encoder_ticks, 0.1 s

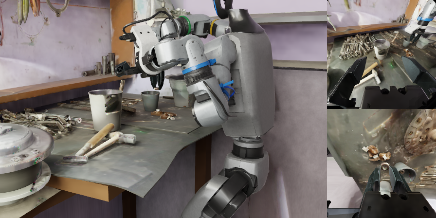R joints -114 -29 88 13 41 66 69, 292 -28 104, -2 0 -100, 100 -2 -2, 18. L joints 15 44 91 -45 -38 82 -77, 166 269 191, 88 -39 -27, -39 -92 7, 82. Camera -367 951 272, 53 -82 -21, -84 -54 -1
747,1719,3047,2195,2518,2799,2829,18,2222,2553,3088,1532,1615,2976,1169,82

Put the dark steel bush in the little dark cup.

764,1693,3114,2343,2446,2616,2918,12,2222,2553,3088,1532,1615,2976,1169,82
